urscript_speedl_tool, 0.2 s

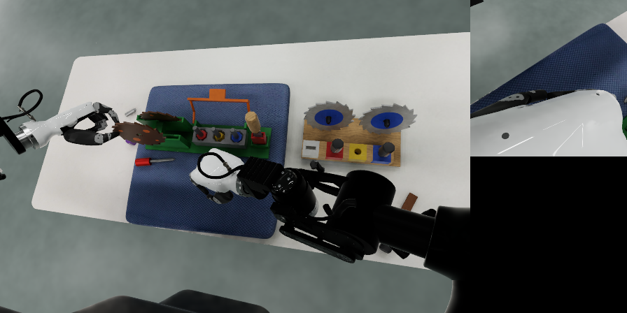R -186 583 71, -50 76 -42, -72 -11 68, 0, tips -37 136 215, -32 151 203, -40 120 159, -60 125 150, -80 130 142. L -376 524 213, 85 50 -15, 9 14 99, 3, tips 36 135 218, 33 155 206, 41 123 159, 61 128 151, 82 135 145. Camera 745, -20 95 25, 98 20 0

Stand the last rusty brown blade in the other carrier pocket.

speedl(in_tool([0.000, 0.000, 0.000, 0.00, 0.00, 0.00]), a=5) # right
rq_move(255) # right
set_thumb([0.000, 0.000, 0.000]) # right
set_index([0.000, 0.000, 0.000]) # right
set_middle([0.000, 0.000, 0.000]) # right
set_ring([0.000, 0.000, 0.000]) # right
set_little([0.000, 0.000, 0.000]) # right
speedl(in_tool([0.005, 0.020, -0.004, -0.01, 0.09, 0.12]), a=5) # left
rq_move(255) # left
set_thumb([0.000, 0.000, 0.000]) # left
set_index([0.000, 0.000, 0.000]) # left
set_middle([0.000, 0.000, 0.000]) # left
set_ring([0.000, 0.000, 0.000]) # left
set_little([0.000, 0.000, 0.000]) # left
